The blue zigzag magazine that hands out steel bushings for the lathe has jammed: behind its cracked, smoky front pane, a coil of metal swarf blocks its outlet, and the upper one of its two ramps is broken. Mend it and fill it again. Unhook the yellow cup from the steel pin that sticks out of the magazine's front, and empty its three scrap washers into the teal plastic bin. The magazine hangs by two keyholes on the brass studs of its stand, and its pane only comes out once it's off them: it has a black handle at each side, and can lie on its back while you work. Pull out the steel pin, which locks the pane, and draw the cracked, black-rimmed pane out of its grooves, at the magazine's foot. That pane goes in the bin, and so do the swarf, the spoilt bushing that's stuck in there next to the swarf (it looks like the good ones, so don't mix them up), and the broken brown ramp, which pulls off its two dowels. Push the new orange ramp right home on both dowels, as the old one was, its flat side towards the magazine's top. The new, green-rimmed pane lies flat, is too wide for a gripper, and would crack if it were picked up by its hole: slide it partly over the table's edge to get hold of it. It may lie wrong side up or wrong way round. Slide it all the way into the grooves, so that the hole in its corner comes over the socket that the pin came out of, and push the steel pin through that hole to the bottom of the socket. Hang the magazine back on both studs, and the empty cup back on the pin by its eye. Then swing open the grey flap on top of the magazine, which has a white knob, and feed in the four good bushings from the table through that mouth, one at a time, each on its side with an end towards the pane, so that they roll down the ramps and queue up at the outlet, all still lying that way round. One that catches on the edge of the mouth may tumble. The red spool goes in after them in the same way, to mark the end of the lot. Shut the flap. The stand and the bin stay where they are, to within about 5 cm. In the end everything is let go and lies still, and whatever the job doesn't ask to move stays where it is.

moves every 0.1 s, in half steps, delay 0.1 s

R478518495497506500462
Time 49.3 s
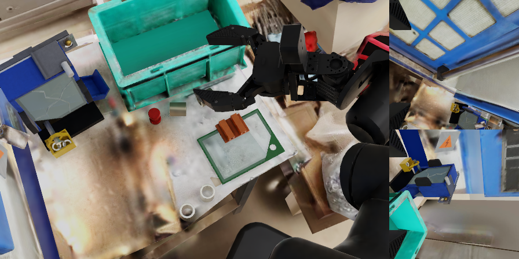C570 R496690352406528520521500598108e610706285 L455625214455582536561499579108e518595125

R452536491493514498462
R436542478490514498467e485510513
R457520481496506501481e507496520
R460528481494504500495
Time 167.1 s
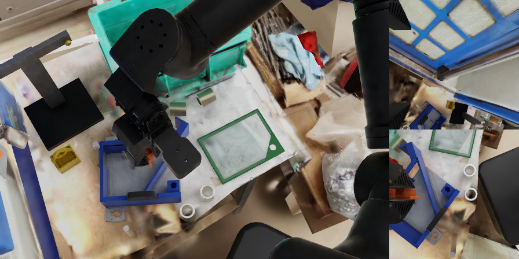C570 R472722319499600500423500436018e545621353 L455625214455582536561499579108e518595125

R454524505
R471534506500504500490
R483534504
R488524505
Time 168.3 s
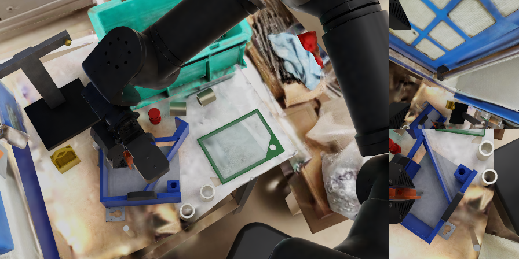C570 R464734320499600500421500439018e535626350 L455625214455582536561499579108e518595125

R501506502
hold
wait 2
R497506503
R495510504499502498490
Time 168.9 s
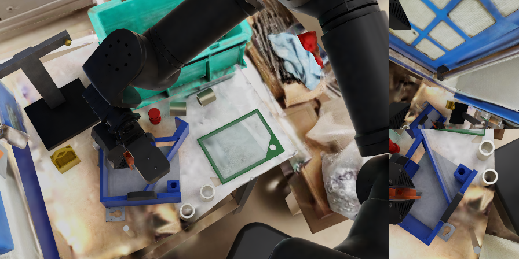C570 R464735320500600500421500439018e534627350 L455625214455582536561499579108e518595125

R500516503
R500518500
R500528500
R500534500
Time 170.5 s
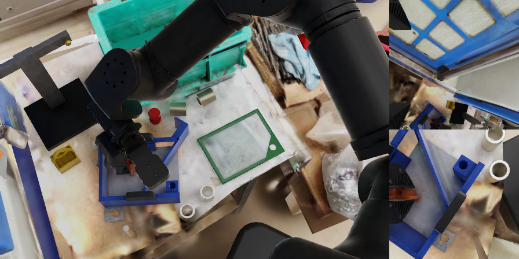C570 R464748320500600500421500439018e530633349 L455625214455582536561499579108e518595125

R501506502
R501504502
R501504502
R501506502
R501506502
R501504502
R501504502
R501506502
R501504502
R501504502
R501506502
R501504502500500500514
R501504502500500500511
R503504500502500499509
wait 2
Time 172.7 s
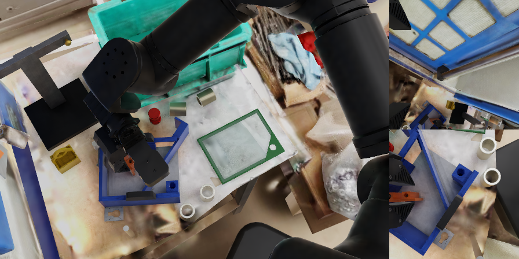C570 R465736320500600499419500442032e536629351 L455625214455582536561499579108e518595125

R546458513490532503514
R550486512488536505506e592518534
R559502513487536506500e598530532
R557502509487536506500
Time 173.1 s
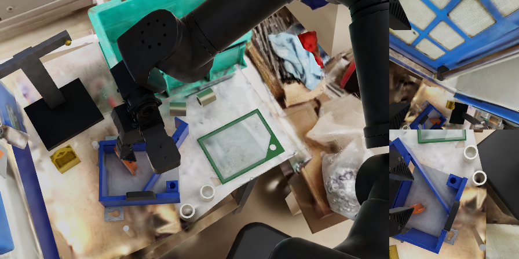C570 R474731323497600493408495461045e550628356 L455625214455582536561499579108e518595125

R553502510487536503500
R550502510485536505500
R545502509487536506500
R542504506488538505500
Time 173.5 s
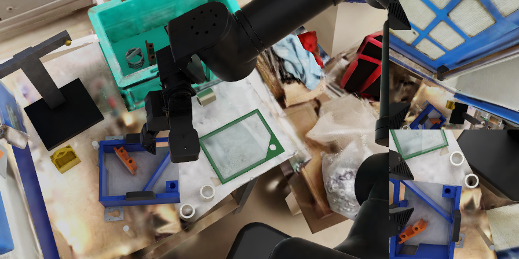C570 R485732326491599486401489487046e569634359 L455625214455582536561499579108e518595125

R536504506487538503500
R534506505485536505500
R528508505488536505500
R525508502487536503500
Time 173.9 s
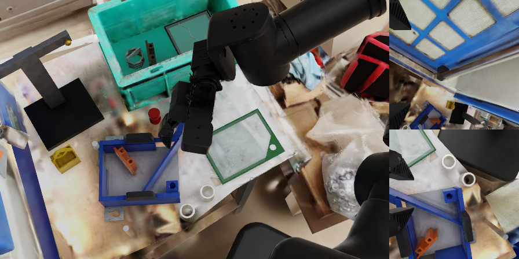C570 R493734327484597480402487515046e585642358 L455625214455582536561499579108e518595125

R521508500487536503500
R518510503487538503500
R517512501487536503500
R514514501487536503500
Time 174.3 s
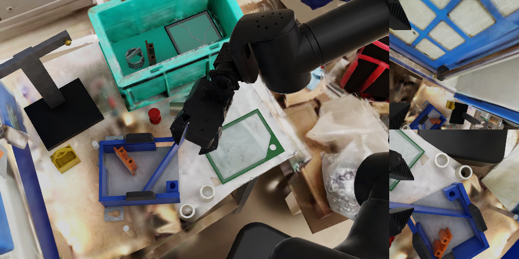C570 R497736328477594477410488542046e595649355 L455625214455582536561499579108e518595125

R514514501486536502500
R514512501487536500500
R510512502489538502500e527512485
R508512501487536503500
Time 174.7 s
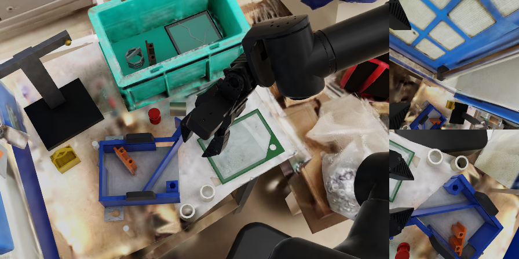C570 R500739328469592475425492565046e602654351 L455625214455582536561499579108e518595125

R514512504489536502500
R514512504489536502500
R506516500491524502500
R500518500494514502500
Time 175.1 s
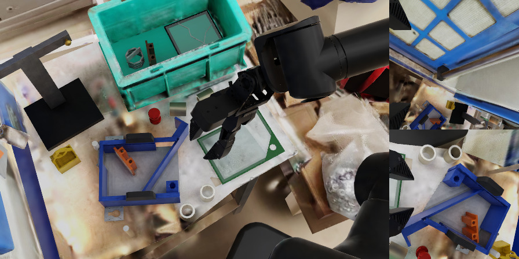C570 R503742329462589477443497582046e607657348 L455625214455582536561499579108e518595125

R498518501496508501500
R500516503498506501500
R500514503498506501500
R498512501498506501500
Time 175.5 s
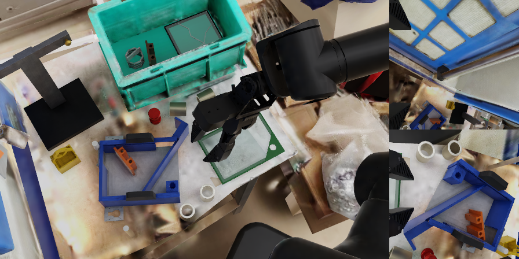C570 R503745328460589477448499585046e608659347 L455625214455582536561499579108e518595125

R500512503498506501500
R500512503498506501500
R500508503
hold
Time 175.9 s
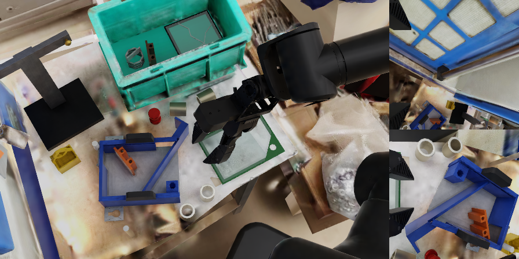C570 R503748328459588477451500587046e609660346 L455625214455582536561499579108e518595125

R497498503
R497498503
R497498503e495494504
hold
hold
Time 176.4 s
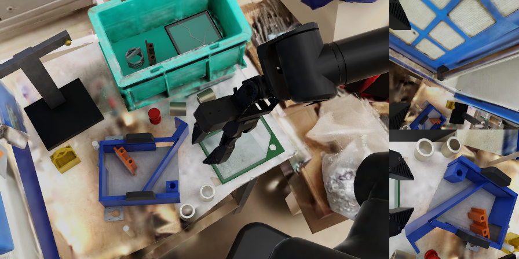C570 R503748328459588477452500588046e608659346 L455625214455582536561499579108e518595125

hold
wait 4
R495520497
R489540493
R495546494
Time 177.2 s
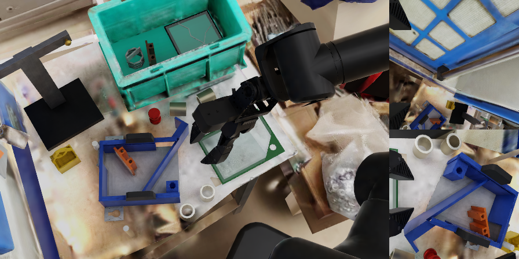C570 R502750328458588478452499588046e607659347 L455625214455582536561499579108e518595125

R500542497
R516526513499506498500
R531510524500510497500
R537502531499516498500
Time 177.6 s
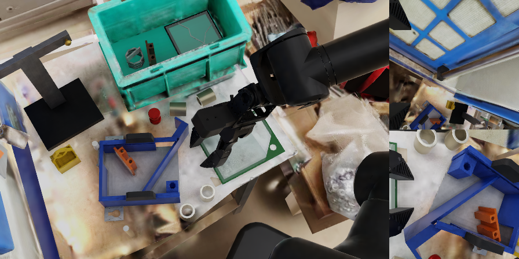C570 R502756330458588479454499589046e605658349 L455625214455582536561499579108e518595125

R539502530499518498500
R539504530500518500500
R540502529500518500500
R543504526499518498500
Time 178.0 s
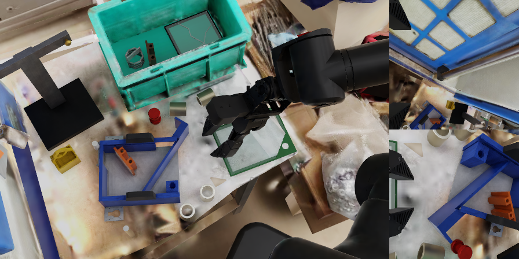C570 R510756337455588484466499594046e616662340 L455625214455582536561499579108e518595125

R543504526500518497500
R545502525500518497500
R545502525499518498500
R527462513499512498500
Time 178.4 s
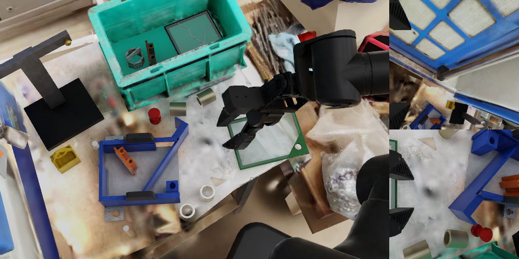C570 R517756342454588489477500597046e622663333 L455625214455582536561499579108e518595125

R508418501
R492434499
R494478502
hold
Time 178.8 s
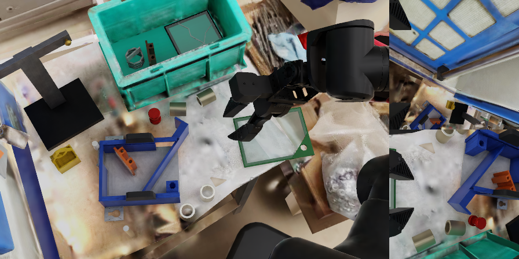C570 R519746343454588491480500598046e626662329 L455625214455582536561499579108e518595125

hold
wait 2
R518500500488506505484
R535498501474514509484
R547500512471520509488
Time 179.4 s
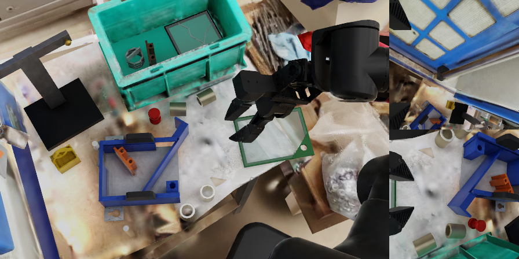C570 R521746341451586486482506598039e628663326 L455625214455582536561499579108e518595125

R544500512471520509495
R544500512469520510500
R546498513471520512500
R546498513472520511500
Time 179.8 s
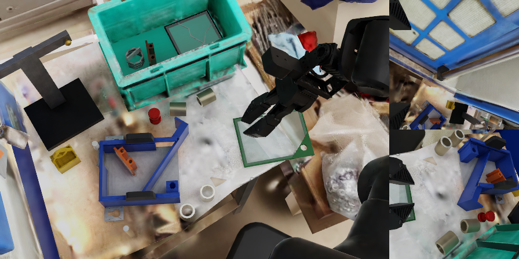C570 R530745342443577474493528596031e634663316 L455625214455582536561499579108e518595125

R544500512471520509500
R543500510469520510500
R544500512469520510500
R543500510469520510500
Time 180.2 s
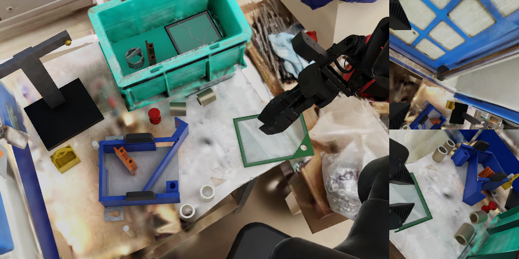C570 R539745343433566466503548587031e636664309 L455625214455582536561499579108e518595125

R540502510469520510500
R540504510469518510500
R540504510471518512500
R539506509471518512500
